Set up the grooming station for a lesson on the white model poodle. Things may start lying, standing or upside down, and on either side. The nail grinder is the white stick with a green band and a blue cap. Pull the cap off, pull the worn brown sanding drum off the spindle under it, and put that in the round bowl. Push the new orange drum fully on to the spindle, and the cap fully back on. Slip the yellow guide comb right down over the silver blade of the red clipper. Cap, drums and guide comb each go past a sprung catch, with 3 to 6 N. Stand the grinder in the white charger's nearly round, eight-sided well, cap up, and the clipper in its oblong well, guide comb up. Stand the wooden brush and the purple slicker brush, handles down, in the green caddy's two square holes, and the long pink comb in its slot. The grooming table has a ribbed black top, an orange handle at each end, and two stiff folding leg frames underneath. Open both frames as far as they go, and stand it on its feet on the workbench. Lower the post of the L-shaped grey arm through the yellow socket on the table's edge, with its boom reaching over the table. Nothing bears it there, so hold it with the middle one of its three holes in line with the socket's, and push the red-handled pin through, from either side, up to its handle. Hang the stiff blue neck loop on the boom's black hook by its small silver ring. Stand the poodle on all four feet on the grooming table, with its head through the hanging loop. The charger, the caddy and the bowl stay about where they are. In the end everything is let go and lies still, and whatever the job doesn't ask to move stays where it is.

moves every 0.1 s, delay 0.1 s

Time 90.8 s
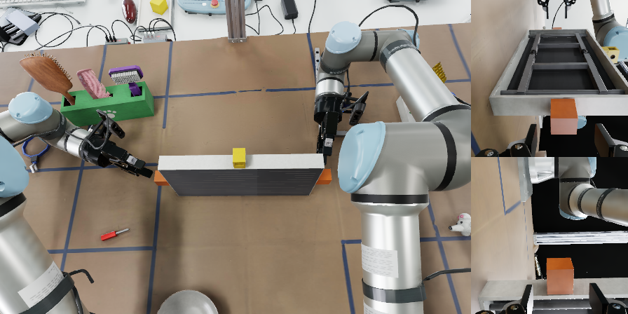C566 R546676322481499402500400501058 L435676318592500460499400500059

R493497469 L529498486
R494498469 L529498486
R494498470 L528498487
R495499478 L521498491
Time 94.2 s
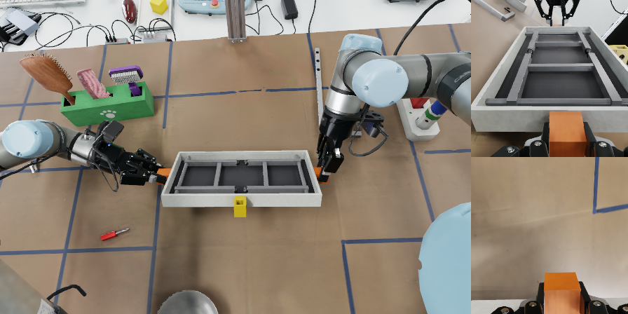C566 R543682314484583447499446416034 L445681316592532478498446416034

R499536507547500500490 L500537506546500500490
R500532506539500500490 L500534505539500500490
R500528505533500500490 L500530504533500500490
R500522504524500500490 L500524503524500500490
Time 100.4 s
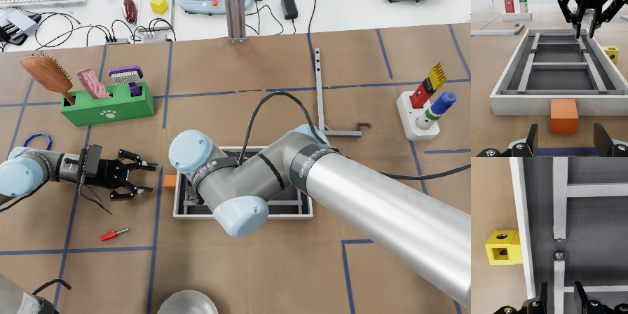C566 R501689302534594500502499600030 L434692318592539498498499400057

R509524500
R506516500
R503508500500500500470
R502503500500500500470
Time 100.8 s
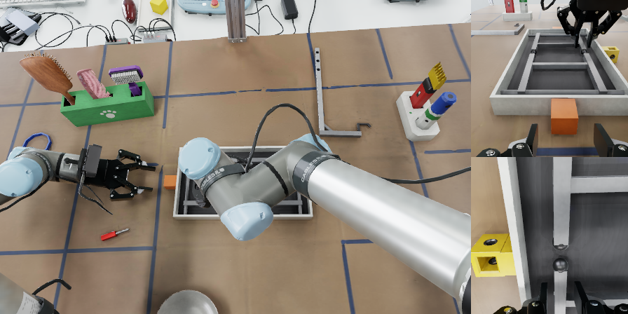C566 R504695302534594500502499600030 L434692318592539498498500400057

R501501500500500500470
hold
R499498500500500500485
R499495499500500500487
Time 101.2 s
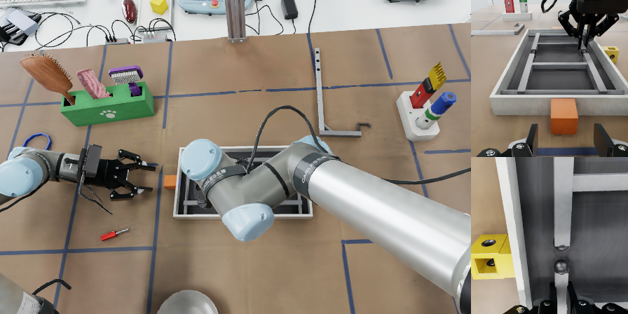C566 R504696302534594500502499600013 L434692318592539498498500400057

R499495499500500500487
R499495499500500500487
R499495500
R499495500
R498495500
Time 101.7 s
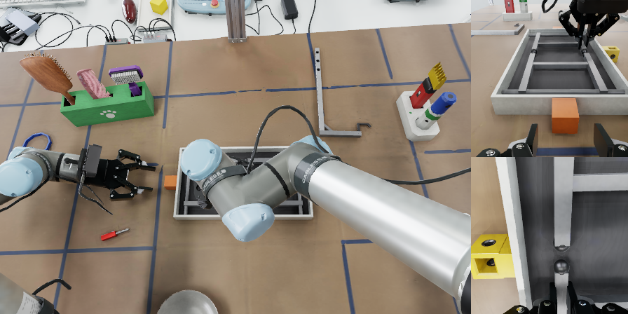C566 R504696301534594500502499600013 L434692318592539498498500400057

R498496500
R498498501
R499499501
hold
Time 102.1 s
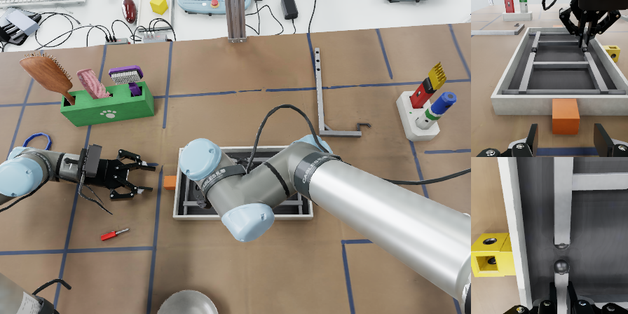C566 R504695301534594500502499600013 L434692318592539498498500400057

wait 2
R501494500500500507490 L500498500
R501487500501500514490 L500495500
R504477500501499525490 L500493500
R506468499501499534490 L500490500
R510462499501499540490 L508487498501500506472
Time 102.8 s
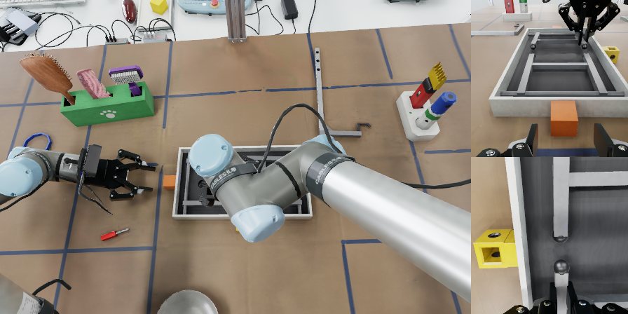C566 R504691302520598501502499600013 L434691318592539498498499400057

R513458498501499544490 L516485496501500512472
R518458498501499546490 L533484491501500525472
R521458498502499547490 L548484486501500536490
R525461498502499548490 L564486482502499548485
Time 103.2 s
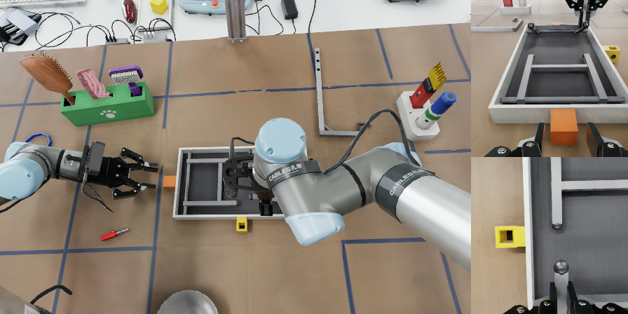C566 R507682302489599500502500600013 L437688317588547498498499400037

R528463498502500548490 L575488479503499557500
R532467498502500548490 L583491478504498563500
R534470499502500548490 L587492477505498567500
R537474499502500549490 L589493478506498569500
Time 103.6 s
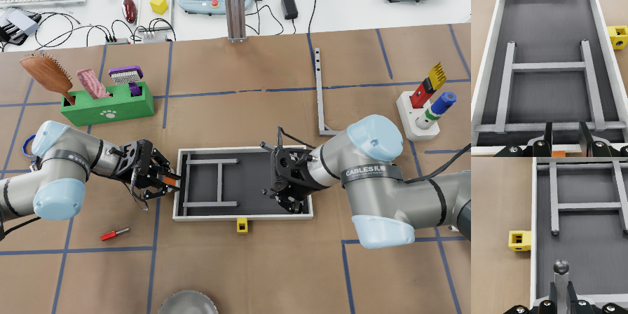C566 R513674301451587500501500600013 L454686311559581495496497400029

R539477499503500549490 L590492478506498569500
R541482500503501549490 L585490480507499565500
R543486501503502549490 L579490481506499560500
R539491501502502543490 L565490484505500549500
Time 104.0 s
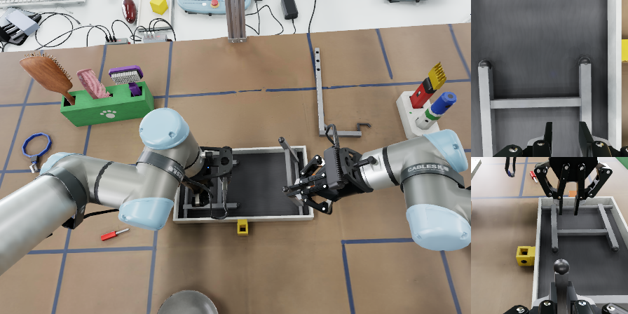C566 R522669300421561500499500600013 L475686306506600497498497400029

R535494502501503538490 L553491486504501539500
R525495503501503527490 L536493490503501526500
R517497502501502517490 L522496494502501516500
R509498502500502510490 L512498496501501509500
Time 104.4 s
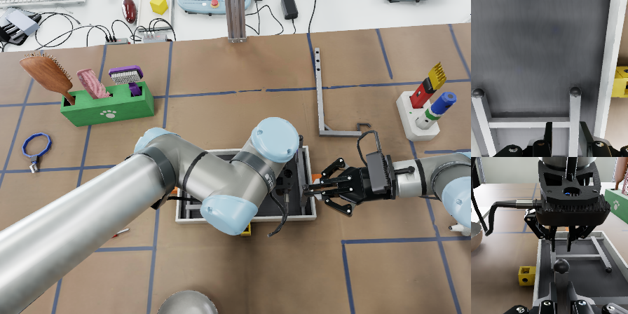C566 R531667300406533501501499600013 L488683303471596500499500400029

R505499501500501505490 L506500498501500504500
R502500501 L503500499
hold
hold
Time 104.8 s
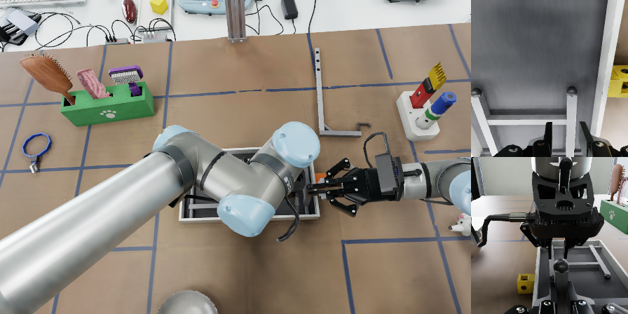C566 R532667301404528502502499600013 L491683302466594502498501400029

hold
hold
hold
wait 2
L496511496499499499500
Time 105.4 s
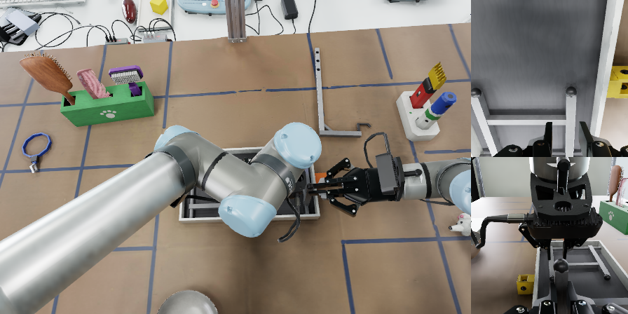C566 R532667301404527502502499600013 L491683302466594502499501400029

L492522492498498499500
L489530491498498499500
L487535491498498499500
L488535494
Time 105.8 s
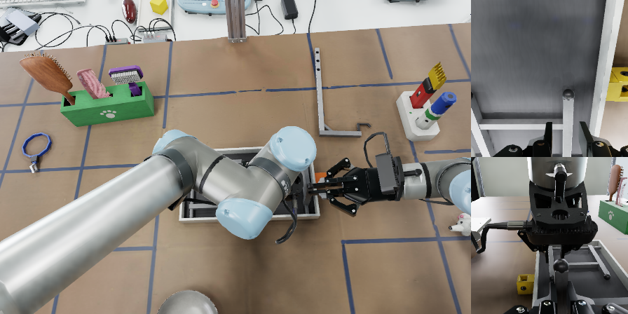C566 R532667301404527502502499600013 L489687301466594500500500400029

L488533496
L491524498
L494516498
L497509499500499500470
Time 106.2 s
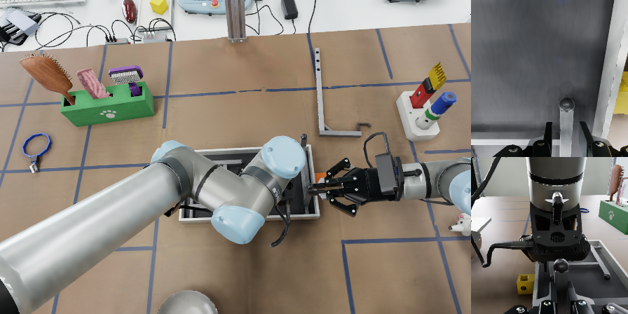C566 R532667301404527502502499600013 L487694300467594499500499400029

L498504499500499500470
L499502499500500500470
hold
L500500500500500500483
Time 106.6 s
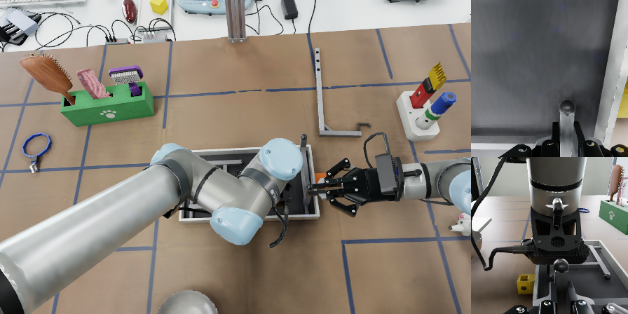C566 R532667301404527502502499600013 L486696300467594499501499400015

L500497498500500500487
L500495497500500500487
L500496498500500500487
L500496498
L500496499
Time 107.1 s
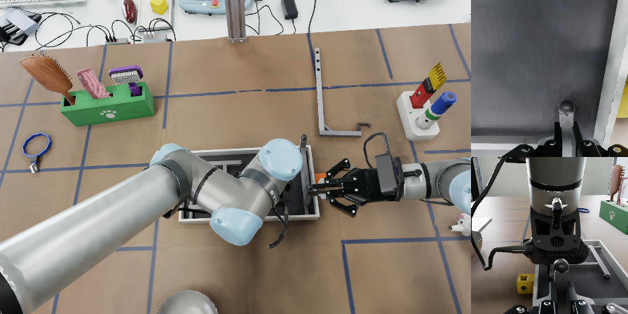C566 R532667301404527502502499600013 L486696299467594499501499400013

L501496500
L500490500501500493490
L500484501501500486490
L498474501501500475490
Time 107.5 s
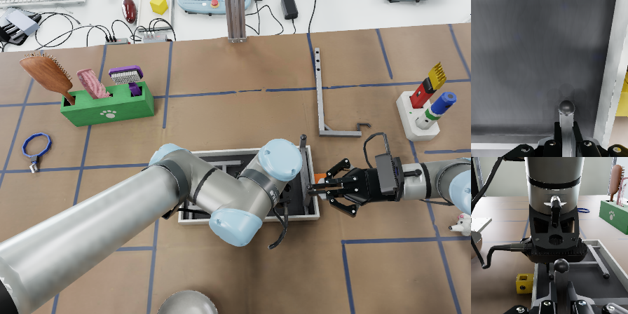C566 R532667301404527502502499600013 L486695299468595499501499400013

R501500500 L495466502501500466490
L491460501500500459490
R502500500 L487457501501500455490
R502500500 L483457501501500453490
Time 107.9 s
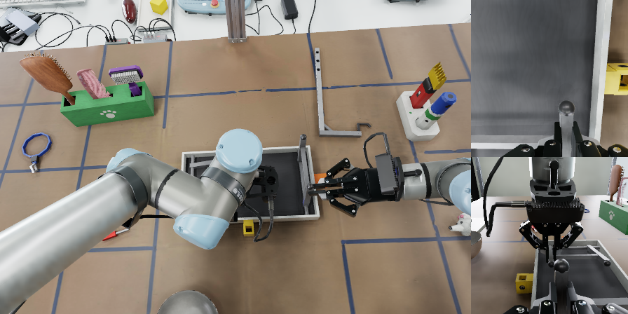C566 R532667301404527502502499600013 L485688299493600499501499400013

R503500500 L479458501501500453490
R503500500 L475460502501500452490
R504500500 L472463502502500452490
R504500500 L468466502502499452490
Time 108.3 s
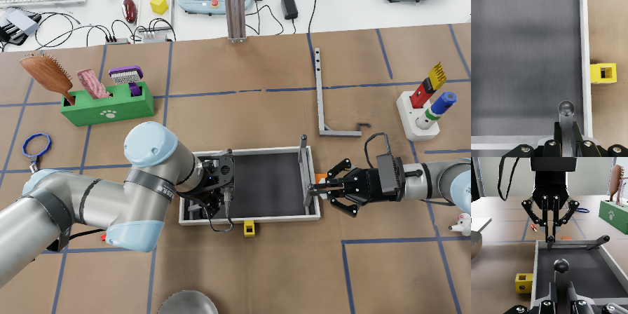C566 R533667301404527502502499600013 L480678299532595498501498400013

R504500500 L465469502502499452490
R504500500 L462474502502499452490
R505501501 L460477502502498451490
R505501501 L458482503502498451490
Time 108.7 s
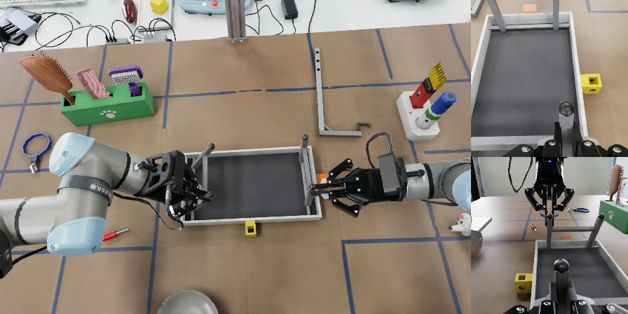C566 R534667301404527502502499600013 L472671298566575498499498400013

R506501501 L456486504502497451490
R506501500 L460491504501497457490
R507501500 L464494504501497462490
R505501500 L474496505501497474490
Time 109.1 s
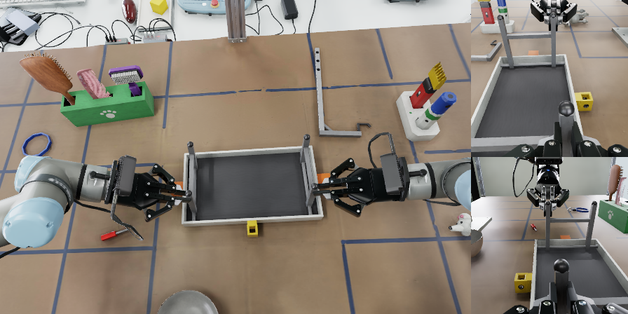C566 R535667301404527502502499600013 L463668298590544498499499400013

R504501500 L483498504501498483490
R502500500 L490499504501498491490
L494500503500499495490
L497500503
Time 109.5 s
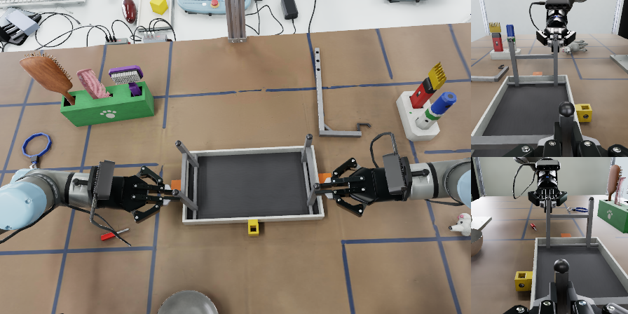C566 R536667301404527502502499600013 L458667298596528500500500400013

L498501503
L498501502
L498501502
L499501502
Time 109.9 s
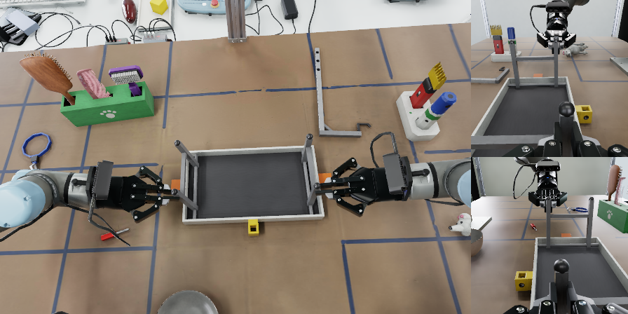C566 R536667301404527502502499600013 L458667298596527500501499400013

L499501502
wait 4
R501501499 L499501501
L498501501
R502501499 L497502501
R503501500 L497502502
R503501500 L496503501
